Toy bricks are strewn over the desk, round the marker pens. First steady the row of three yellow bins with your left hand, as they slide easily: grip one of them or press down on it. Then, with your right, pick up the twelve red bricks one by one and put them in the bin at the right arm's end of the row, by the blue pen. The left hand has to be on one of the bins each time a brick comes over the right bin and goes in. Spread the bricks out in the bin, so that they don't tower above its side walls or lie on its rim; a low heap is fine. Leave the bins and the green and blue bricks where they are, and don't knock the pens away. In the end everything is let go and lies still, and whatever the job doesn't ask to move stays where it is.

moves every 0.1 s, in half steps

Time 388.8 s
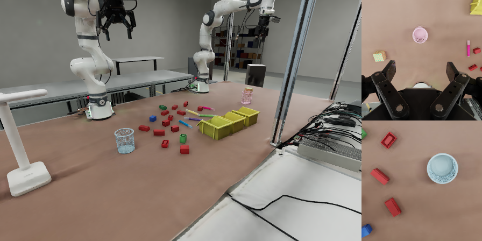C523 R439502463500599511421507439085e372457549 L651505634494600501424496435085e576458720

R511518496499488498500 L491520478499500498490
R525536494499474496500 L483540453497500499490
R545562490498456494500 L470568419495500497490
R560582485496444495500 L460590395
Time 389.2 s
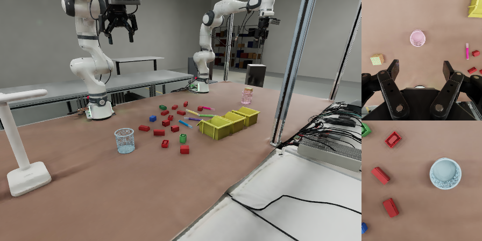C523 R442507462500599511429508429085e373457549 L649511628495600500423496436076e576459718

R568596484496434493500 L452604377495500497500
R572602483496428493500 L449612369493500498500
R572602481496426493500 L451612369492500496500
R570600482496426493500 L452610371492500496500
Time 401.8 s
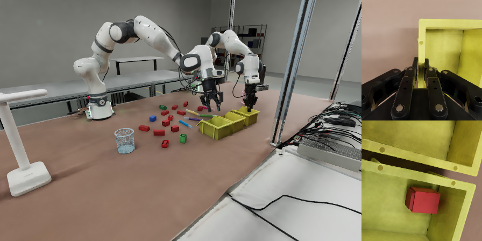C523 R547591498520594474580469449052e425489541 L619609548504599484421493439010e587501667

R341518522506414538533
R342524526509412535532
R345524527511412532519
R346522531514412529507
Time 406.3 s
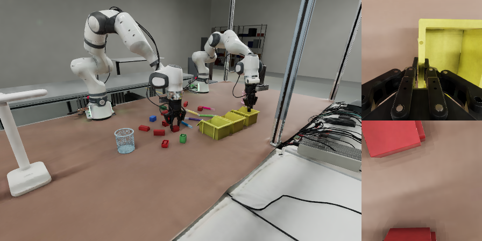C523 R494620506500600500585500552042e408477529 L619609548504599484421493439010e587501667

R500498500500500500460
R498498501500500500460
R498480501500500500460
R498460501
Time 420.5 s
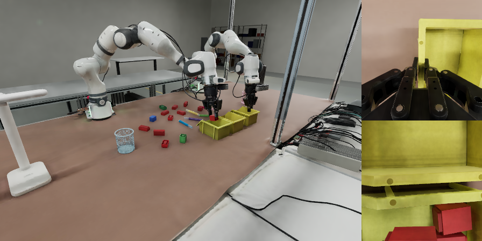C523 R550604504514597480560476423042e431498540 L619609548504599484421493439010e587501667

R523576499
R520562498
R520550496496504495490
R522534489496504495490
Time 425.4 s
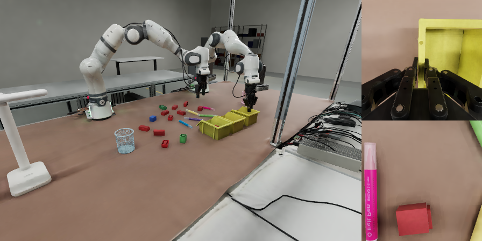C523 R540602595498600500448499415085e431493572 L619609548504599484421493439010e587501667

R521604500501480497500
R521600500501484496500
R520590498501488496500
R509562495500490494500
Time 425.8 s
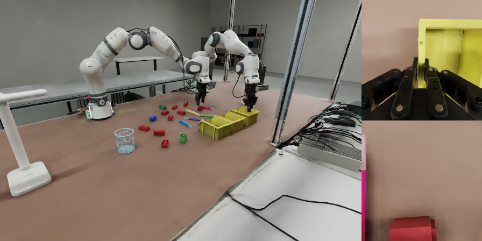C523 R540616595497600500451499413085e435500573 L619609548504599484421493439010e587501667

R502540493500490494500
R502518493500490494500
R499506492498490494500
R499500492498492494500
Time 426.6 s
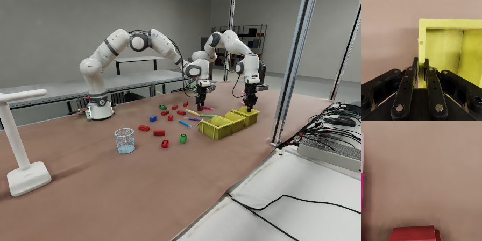C523 R541620595499600501453500412060e436502573 L619609548504599484421493439010e587501667

R497496490499494496481
R494494496499496498490
R494492500500498500494
R494492502500500500488
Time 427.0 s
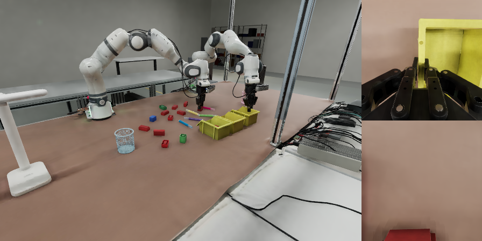C523 R540620594500600500455500411042e435501572 L619609548504599484421493439010e587501667

R498494501500500500494
R500498500500500500460
R500502500500502500460
R502484499500502500460
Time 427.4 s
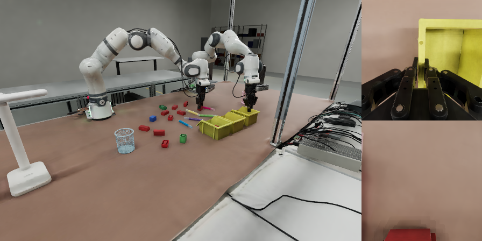C523 R540619594500600500456500410042e435499572 L619609548504599484421493439010e587501667

R502464499
R503428489500496500490
R501400477498490501490
R496394430494472500490
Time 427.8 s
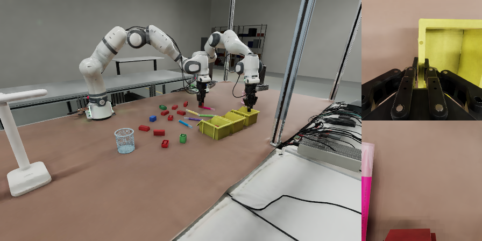C523 R542611593502600500459500409042e433496571 L619609548504599484421493439010e587501667

R493400389491460499490
R492422353489450499490
R490442333487446500490
R490458327485444501490
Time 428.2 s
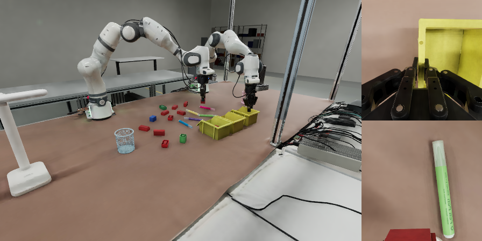C523 R543598571505600494483495402042e428488563 L619609548504599484421493439010e587501667

R493466330485442501490
R499472336485442499490
R504476339487442498490
R506484338485442499490
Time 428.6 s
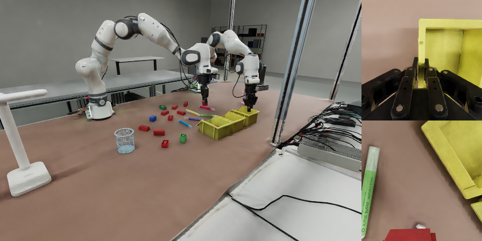C523 R542593543508599488513487402042e425484554 L619609548504599484421493439010e587501667

R509490335485442499490
R509498341485446501490
R512502349485448501490
R513508365487454500490
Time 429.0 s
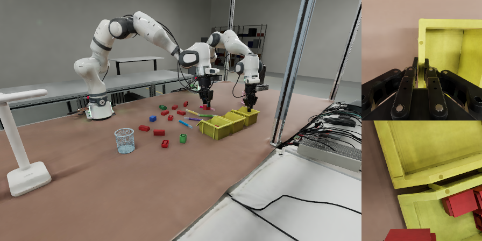C523 R542591518512598483540480411042e423484546 L619609548504599484421493439010e587501667

R518514381487458500490
R520518401490466501490
R525518414490470501490
R529514446494480500490
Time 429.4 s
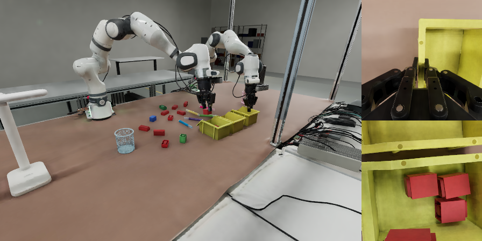C523 R541592502514597480556475421042e422485541 L619609548504599484421493439010e587501667

R531510471497490499490
R528508489
R526508496
R526506496
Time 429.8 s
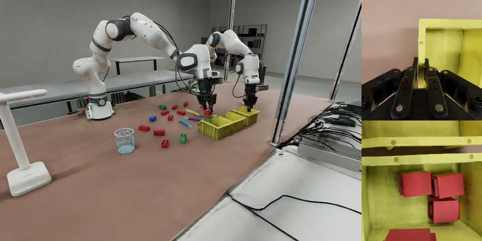C523 R542593501515597479558475423042e423486540 L619609548504599484421493439010e587501667

R523508493
R521508493
R516506493
R511502496
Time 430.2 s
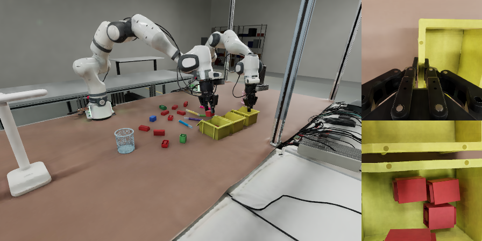C523 R544594500516597480558474423042e425489539 L619609548504599484421493439010e587501667

R504498499
R498496501
R494494502
R492496502
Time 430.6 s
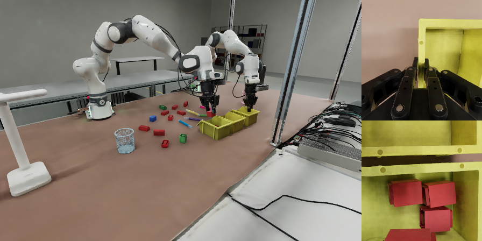C523 R545594499516597479558474423042e425490539 L619609548504599484421493439010e587501667

R491496505
R493496504
R493496504
R494496502
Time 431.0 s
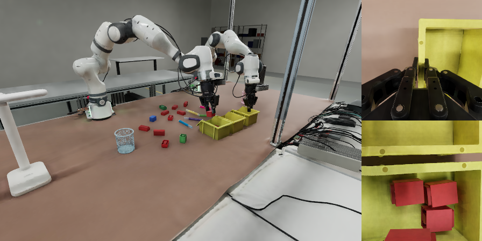C523 R545594500515597480558474423042e425490539 L619609548504599484421493439010e587501667

R494496502
R494496500
R494496500
R494498500
R494500502
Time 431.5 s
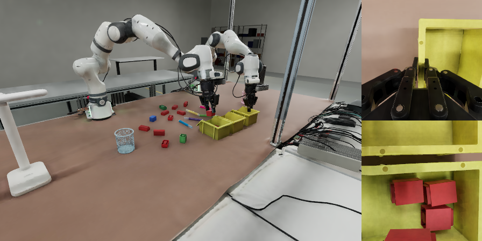C523 R545593500515597479558474423042e425489539 L619609548504599484421493439010e587501667

R496502501
R496502501
hold
R505526496
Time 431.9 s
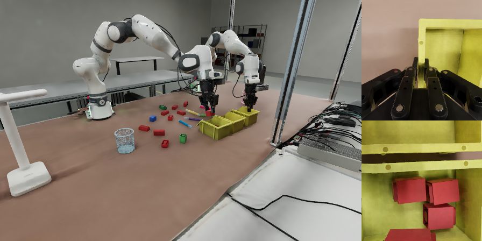C523 R544594500515597480558475423042e425489539 L619609548504599484421493439010e587501667

R514548491
R518572490
R525588488
R527592487
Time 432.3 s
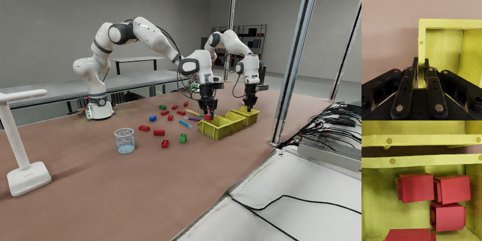C523 R543601499513597480559476423042e426491538 L619609548504599484421493439010e587501667

R529590486
R530576484498500494490
R532564483498500494490
R537548478498500494490
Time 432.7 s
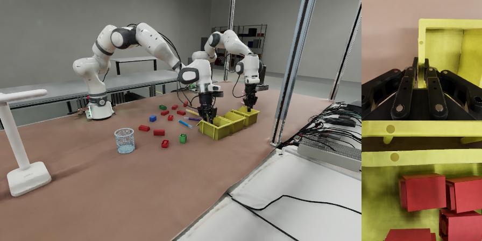C523 R542612498513597481559477423042e429497537 L619609548504599484421493439010e587501667

R540536474498502494490
R539526477498502492490
R536522482498500494490
R525518488498500494514
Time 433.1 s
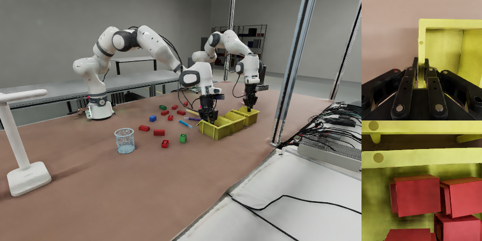C523 R544615497513597480559477423042e431499536 L619609548504599484421493439010e587501667

R518514492498500494510
R513508496498500494510
R510502497498500494505
R506478500
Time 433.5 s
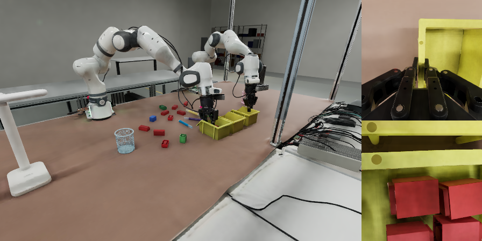C523 R544615497514597480559476423051e431499536 L619609548504599484421493439010e587501667

R506456504
R503416510
R499386517
R454378519506514500500
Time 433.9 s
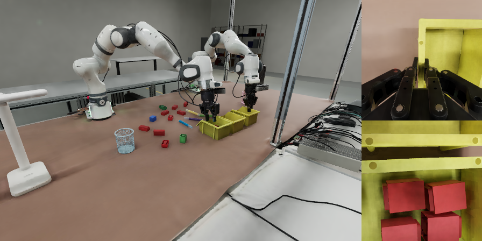C523 R545603497516596479558474423051e428494537 L619609548504599484421493439010e587501667

R412382520513526502500
R361428512520540502520
R325470504523548501520
R304506499524550503519
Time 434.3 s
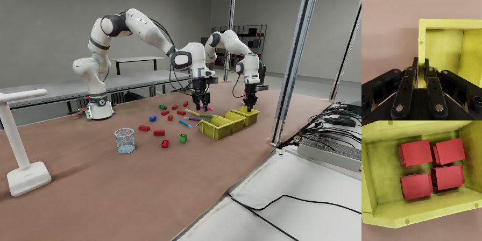C523 R528591496510598482546480413069e416480540 L619609548504599484421493439010e587501667

R300522500523552501506
R306524500523554499500
R313522500522554497500
R325516500518552498500
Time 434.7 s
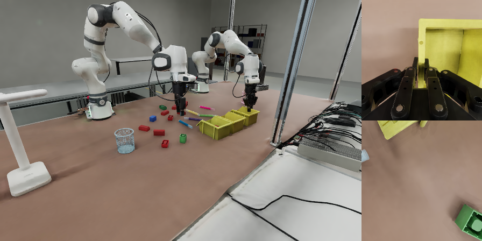C523 R498596494503600491524491403072e403469541 L619609548504599484421493439010e587501667

R337510496516550499500
R358506498514546498500
R375504497511544496500
R400502497510538497500
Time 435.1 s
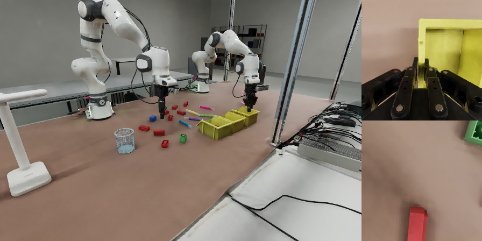C523 R474598493498600498504498400072e392463544 L619609548504599484421493439010e587501667

R417502497508534498500
R455498498504524494500
R487496500502516493500
R508494499500512494500
